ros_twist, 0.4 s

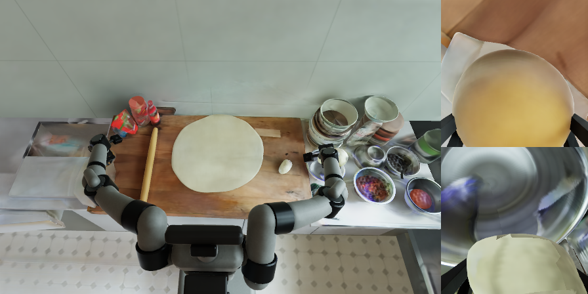R 487 -558 75, 22 -35 -91, 98 8 21, 63. L 465 548 101, 2 16 -99, -67 -73 -13, 74. Camera -129 -49 1236, 51 2 -86, 2 -100 -1

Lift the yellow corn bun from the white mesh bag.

right_twist: {linear: {x: 0.000, y: 0.000, z: 0.000}, angular: {x: 0.00, y: 0.00, z: 0.00}}
right_gripper: {position: 0.061}
left_twist: {linear: {x: -0.001, y: -0.001, z: 0.003}, angular: {x: 0.00, y: 0.00, z: 0.00}}
left_gripper: {position: 0.071}
